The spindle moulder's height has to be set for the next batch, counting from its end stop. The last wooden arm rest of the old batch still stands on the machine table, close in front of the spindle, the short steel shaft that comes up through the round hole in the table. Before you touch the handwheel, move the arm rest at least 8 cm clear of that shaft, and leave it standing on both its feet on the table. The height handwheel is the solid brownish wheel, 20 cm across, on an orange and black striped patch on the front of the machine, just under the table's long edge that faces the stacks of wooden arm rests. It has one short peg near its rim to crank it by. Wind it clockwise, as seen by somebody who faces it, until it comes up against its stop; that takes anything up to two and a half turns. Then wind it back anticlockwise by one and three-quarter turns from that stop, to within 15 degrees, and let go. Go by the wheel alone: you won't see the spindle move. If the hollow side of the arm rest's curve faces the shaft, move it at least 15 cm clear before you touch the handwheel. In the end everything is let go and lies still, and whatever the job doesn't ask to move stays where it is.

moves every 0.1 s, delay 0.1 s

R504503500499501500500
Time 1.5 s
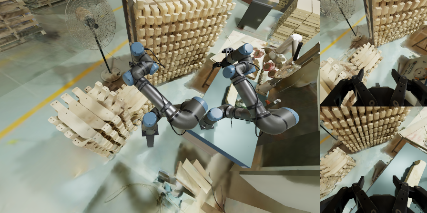C560 R646680459494589546599499515088 L474676440494587548599501511088

R515513500498503499500
R532528500495507497500
R549543497493510496500
R564554491490514497500
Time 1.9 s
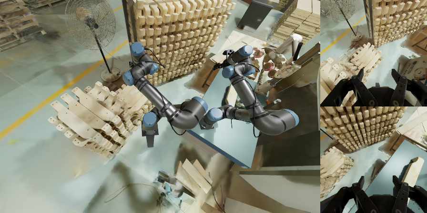C560 R656688458500591541600497507088 L474676440494587548599501511088

R574563480489516498500
R580570468487518499500
R581574455486518500500
R578575442486519502500
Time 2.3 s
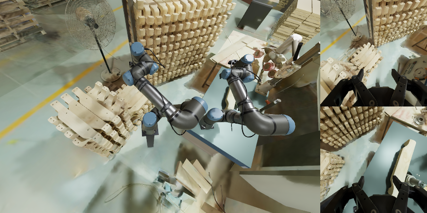C560 R684713448509596525599495486088 L474676440494587548599501511088

R569573431487519504500
R557569424488519505500
R544563423489517506500
R531555427491515507500
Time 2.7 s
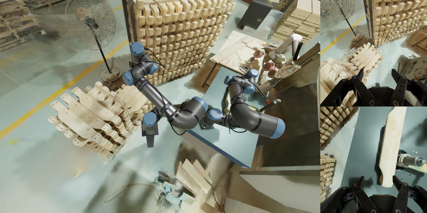C560 R707739421507599508593496464088 L474676440494587548599501511088

R519544436493513507500
R510533451495510505500
R505520469497506503500
R502509487
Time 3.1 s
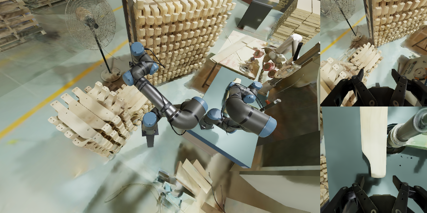C560 R712752401500600500588500452088 L474676440494587548599501511088

R500502497
hold
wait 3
R499506499
R499511498
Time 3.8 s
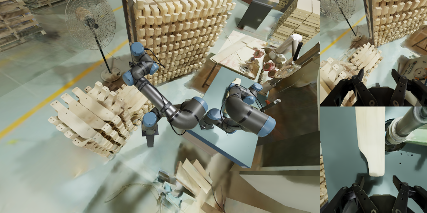C560 R712753401500600500587500451088 L474676440494587548599501511088

R498516497
R498516497
R498516496
R499514497
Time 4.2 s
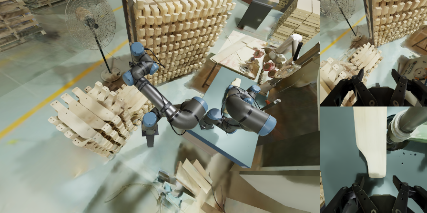C560 R711759399500600500587500451088 L474676440494587548599501511088

R499512497
R500511498
R500510499
R500510500
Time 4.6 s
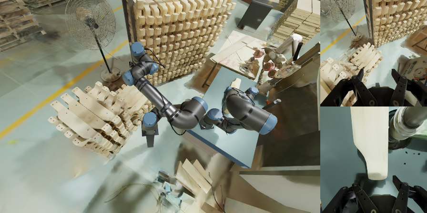C560 R711763399500600500587500451088 L474676440494587548599501511088

R500509500
R500508500
R500507500
R500506500
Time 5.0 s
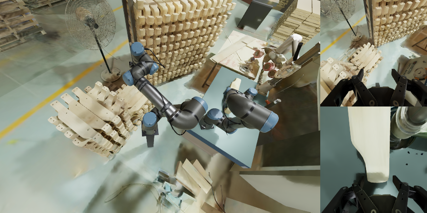C560 R711766399500600500587500451088 L474676440494587548599501511088

R500506500
R500505500
R500505500
R500504500
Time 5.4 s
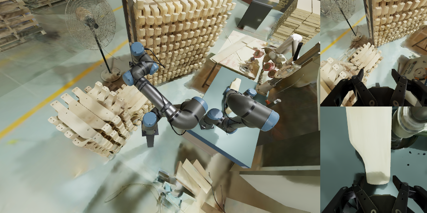C560 R711768399500600500587500451088 L474676440494587548599501511088

R500504500
R500504500
R500504500
R500503500
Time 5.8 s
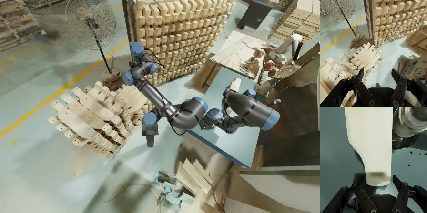C560 R711769399500600500587500451088 L474676440494587548599501511088

R500503500
R500503500
R500503500
R500503500
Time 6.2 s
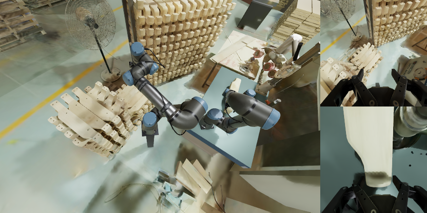C560 R711770399500600500587500451088 L474676440494587548599501511088

R500503500
R500503500
R500503500
R500503500
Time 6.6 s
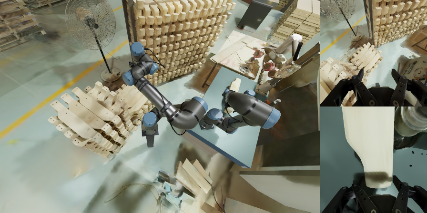C560 R711771399500600500587500451088 L474676440494587548599501511088

R500502500500500500460
R500501500500500500460
R500500500500500500460
R500500500500500500460
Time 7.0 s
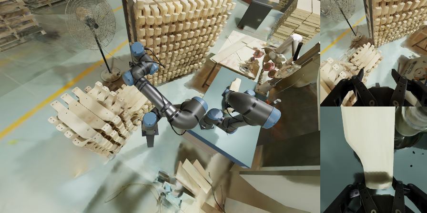C560 R710771399500600500587500451063 L474676440494587548599501511088

R501500500500500500460
R501500500500500500460
R501500500500500500460
hold
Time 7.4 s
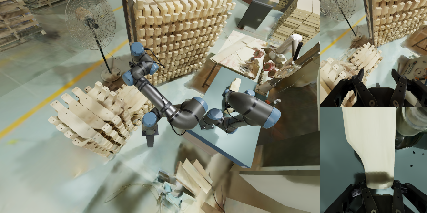C560 R710771399500600500587500451063 L474676440494587548599501511088

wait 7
R498499505
R495498510500502500490
R492497515500503500490
R492496515500504500490
R493496516500503500490
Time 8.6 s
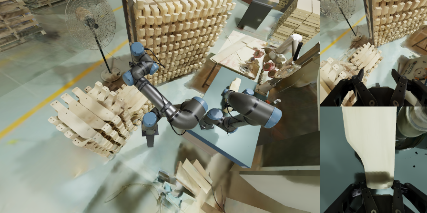C560 R708771403500600499586500449063 L474676440494587548599501511088

R493496516501503500490
R494496515501503499490
R493497515501504499490
R493498515500504499490
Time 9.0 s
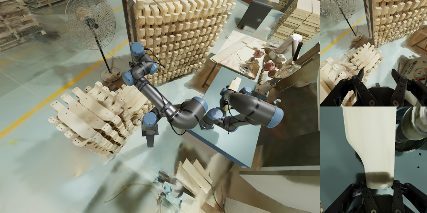C560 R705770408500600500584500445063 L474676440494587548599501511088

R493499515500503500490
R493499515500503500490
R493498515500503500490
R493498516501504500490
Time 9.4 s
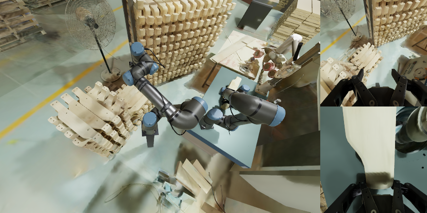C560 R702770413500600499581500442063 L474676440494587548599501511088

R493498516501503500490
R496499511
R495499512500502500490
R495499513500503500490
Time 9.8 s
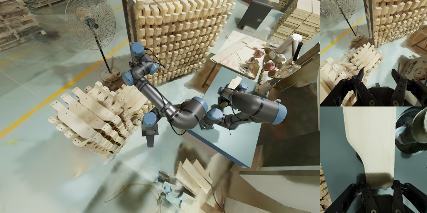C560 R700770416500600500579500439063 L474676440494587548599501511088

R493498517500504500490
R493498516501504499490
R493499516501504499490
R493499516501503500490
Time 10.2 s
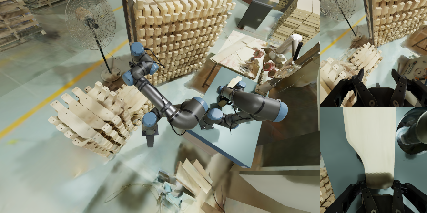C560 R697770422500600500576500435063 L474676440494587548599501511088

R493500515500503500490
R495498511
R495499511500503500490
R495498512
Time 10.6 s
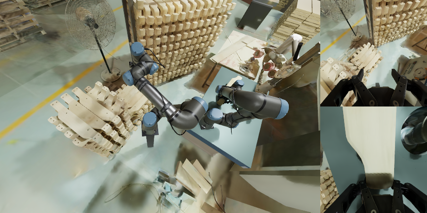C560 R695770426500600500574500433063 L474676440494587548599501511088

R493499516500504500490
R492499516501504499490
R492499517501504499490
R493498516500503500490
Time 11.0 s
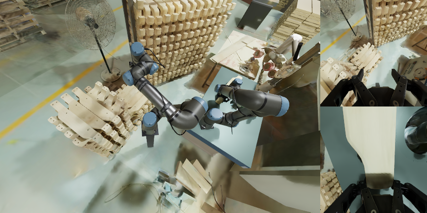C560 R692770431500600500571500429063 L474676440494587548599501511088

R493499516500503500490
R496499511
R495499511501503500490
R495499512500503500490
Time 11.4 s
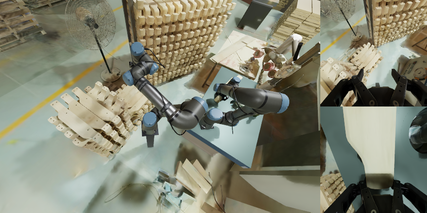C560 R689770435500600500568500427063 L474676440494587548599501511088

R492499516500504500490
R492499516500504500490
R493498516501504500490
R493498516501504500490
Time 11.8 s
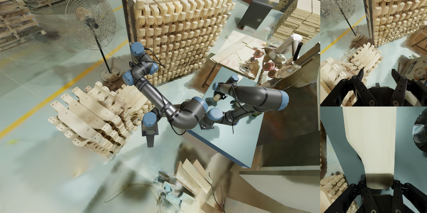C560 R687770440499600499565500424063 L474676440494587548599501511088

R494499515501503499490
R495499512
R496500511500502500490
R496500510
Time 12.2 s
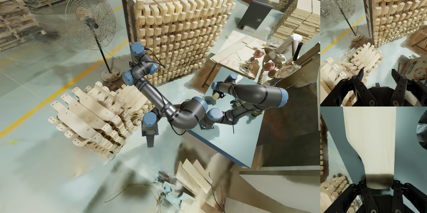C560 R685770444500600500562500422063 L474676440494587548599501511088

R495500511500503500490
R496500509
R496500510
R497500508501502500490
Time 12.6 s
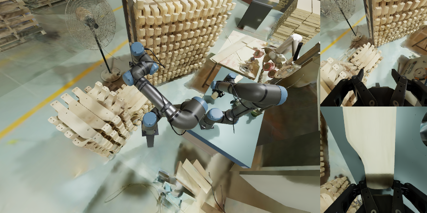C560 R683771447500600499560499420063 L474676440494587548599501511088

R497499508
R498499507
R498500506500501500490
R498500507
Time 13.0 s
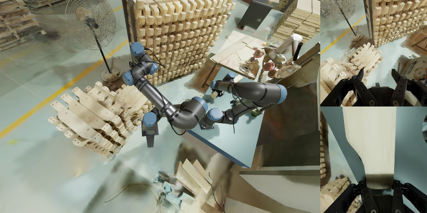C560 R682771449500600500558500419063 L474676440494587548599501511088

R498499507
R498499506500501500490
R498499505
R498500504
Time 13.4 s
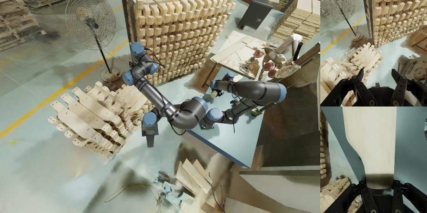C560 R681771450500600499558500418063 L474676440494587548599501511088

R499500504500501500490
R499499504
R499499504
R499499504
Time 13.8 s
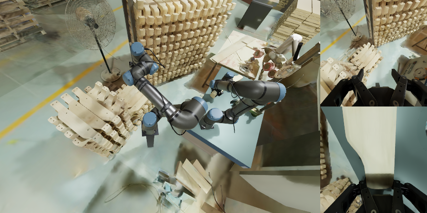C560 R680771451500600499557500418063 L474676440494587548599501511088

R499500504501501499490
R499499505
R499500504
R499499503
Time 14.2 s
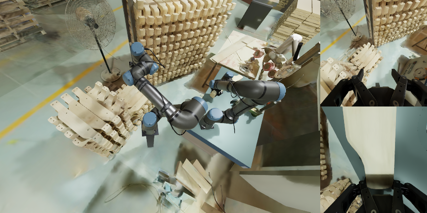C560 R680771452500600500556500417063 L474676440494587548599501511088

R499499504500501500490
R499499504
R500500503
hold
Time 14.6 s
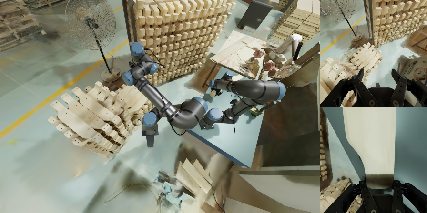C560 R680771453500600500556500417063 L474676440494587548599501511088

hold
hold
R500499501500500500525
R500499501500500500525
R500499501500500500525
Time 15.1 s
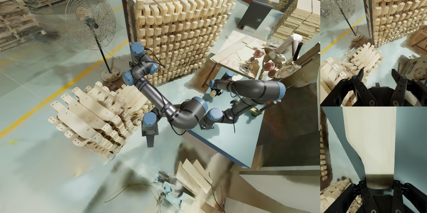C560 R680771453500600500556500417069 L474676440494587548599501511088

R500499501500500500519
R500499501500500500507
hold
hold
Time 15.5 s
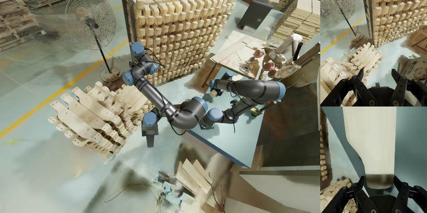C560 R680771453500600500556500417088 L474676440494587548599501511088

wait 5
R500494500
R500488500
R500484501
R500484501
R500484500
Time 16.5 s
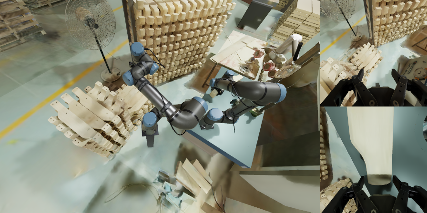C560 R679766453500600499556499417088 L474676440494587548599501511088

R500483500
R500483500
R500487500
R500487500
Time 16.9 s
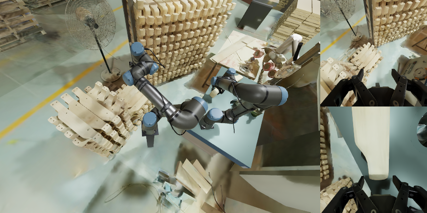C560 R679760453500600499556499417088 L474676440494587548599501511088

R500487500
R500483501
R500484500
R500483500
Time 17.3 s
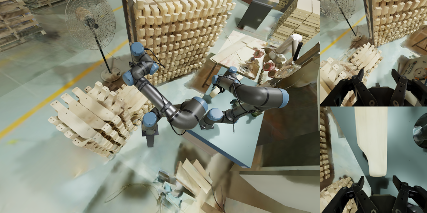C560 R679755453500600499556499417088 L474676440494587548599501511088

R500484500
R500483500
R500487500
R500493500
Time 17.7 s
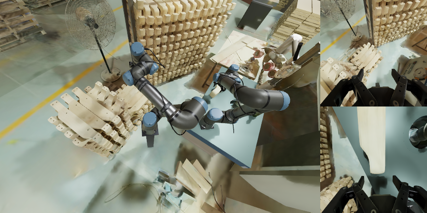C560 R679749453500600500556500417088 L474676440494587548599501511088

hold
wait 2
L500500501
L501501505500499498500
L503502511500498495500
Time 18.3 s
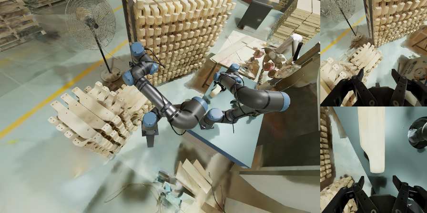C560 R679749453500600500556500417088 L474677440494587548599500511088

L505503517500498492500
L507504523500497489500
L509506529499496487500
L512508534498495484500
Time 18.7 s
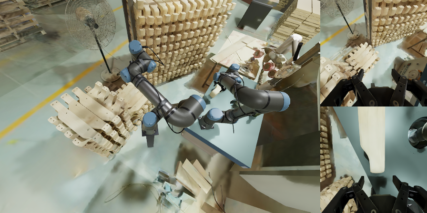C560 R679749453500600500556500417088 L476678448504588548598488515088

L515511539497494482500
L519514543495493480500
L523517547493492479500
L527520550492492478500
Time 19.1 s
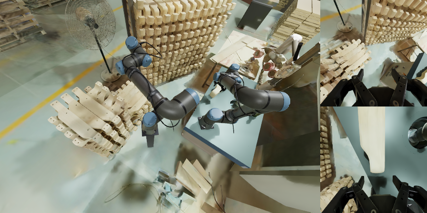C560 R679749453500600500556500417088 L483683463521587544591466525088

L533525552490491477500
L539530554487490476500
L545534555484490476500
L550539555481489476500
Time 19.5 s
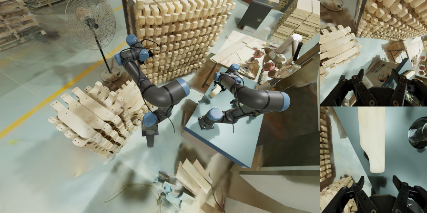C560 R679749453500600500556500417088 L496693483542584535573446542088

L557545553478489477500
L563550550475488477500
L570556546473489479500
L576561542471489480500
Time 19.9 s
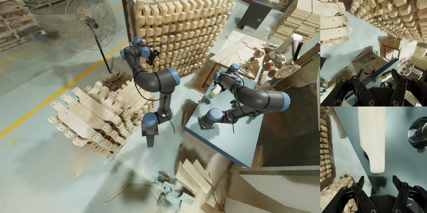C560 R679749453500600500556500417088 L518711502562576518548445568088

L581566536469489483500
L585570529466489484500
L589575521464490487500
L591578513463491489500
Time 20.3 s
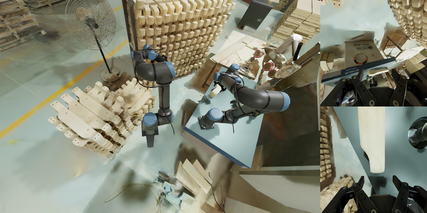C560 R679749453500600500556500417088 L549736513576565497528471592088

L592581504463492492500
L592583495462492494500
L590585485462493496500
L587585477462494498500
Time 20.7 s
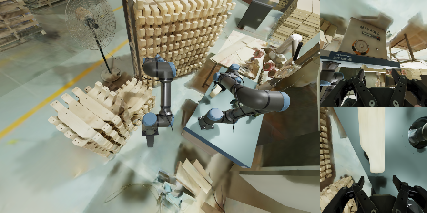C560 R679749453500600500556500417088 L583766512582552477517516597088

L583584470463495500500
L579582464464495502500
L573579458466496504500
L566576454467497505500
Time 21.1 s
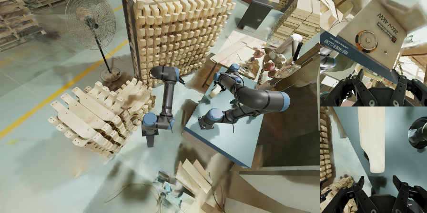C560 R679749453500600500556500417088 L612796500584539461511558581088

L559572452469498505500
L552568451471498506500
L546562451475498506500
L539555454477499506500
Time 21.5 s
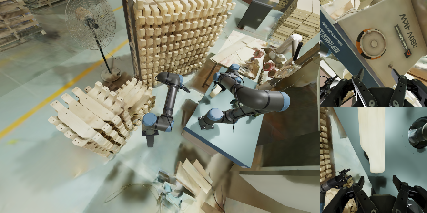C560 R679749453500600500556500417088 L632821482582528451503584554088

L532548458480499506500
L525540463483500505500
L519532469487500504500
L513523477491500503500
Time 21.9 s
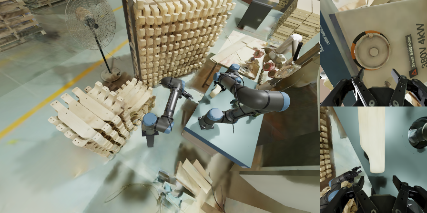C560 R679749453500600500556500417088 L642836468581522446498594534088

L508515486494500502500
L503507493
L501503498
hold
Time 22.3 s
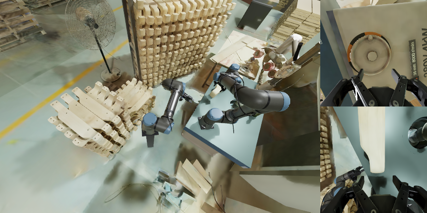C560 R679749453500600500556500417088 L644840465581520445496596529088

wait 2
L499501497493498505491
L498501494487497510491
L498501492482495513483
L499499494483496512491
